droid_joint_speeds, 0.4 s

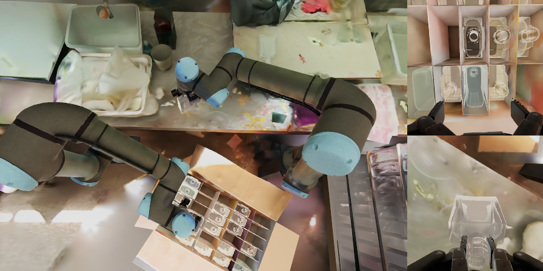R joints 150 -75 92 -122 -100 30, 246 127 232, 26 13 -96, -48 88 -1, 28. L joints 158 -100 -118 -64 89 -177, -293 129 71, 5 19 -98, -91 42 4, 88. Camera -218 11 1063, 30 2 -96, 6 -100 0

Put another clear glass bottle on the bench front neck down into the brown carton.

[0.00, 0.00, 0.00, -0.01, 0.00, 0.00, 1.00, 0.00, -0.01, 0.00, 0.01, 0.00, 0.00, 0.00]
